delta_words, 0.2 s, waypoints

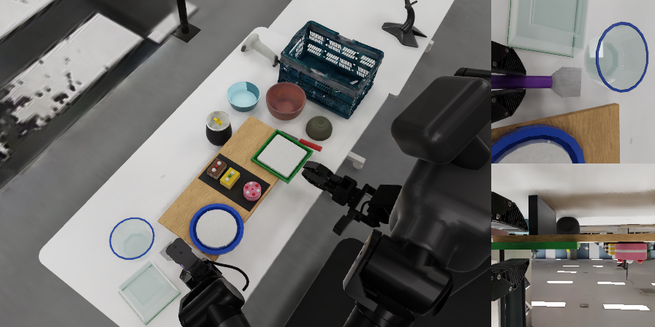R 189 1238 707, -81 0 58, 0 -100 0, 35. L -156 1253 394, -35 84 41, 67 -9 74, 18. Camera 1332, 0 86 51, 100 0 0

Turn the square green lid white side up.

R right 1 up 1 near 1 tipaway 0 open 1 L right 0 tipaway 0 close 18
